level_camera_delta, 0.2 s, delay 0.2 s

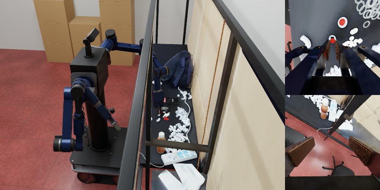R -143 953 1073, 55 84 -6, 38 -31 -87, 75. L 133 1225 1552, 9 98 -19, 91 0 41, 12. Camera 1264, 0 56 83, 100 0 0

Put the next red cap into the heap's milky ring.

R500500500500500500500 L500505499500500500499
